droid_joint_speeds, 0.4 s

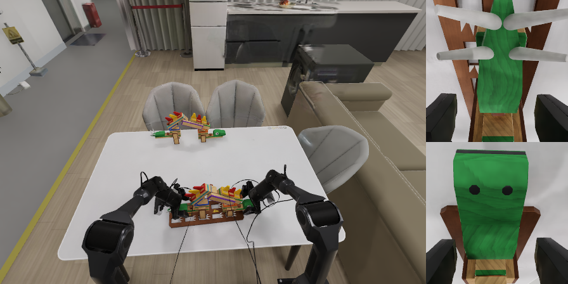R joints 7 110 -67 37 56 70, 334 -142 57, -5 49 -87, -100 -9 0, 65. L joints -11 104 -64 -35 53 -83, 321 124 84, 3 -46 -89, 100 4 1, 65. Camera -68 23 907, 69 -3 -72, -5 -100 0

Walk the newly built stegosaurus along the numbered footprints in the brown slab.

[-0.09, -0.12, -0.10, -0.08, 0.20, 0.08, 0.19, 0.11, -0.12, -0.17, 0.08, 0.31, -0.08, 0.20]
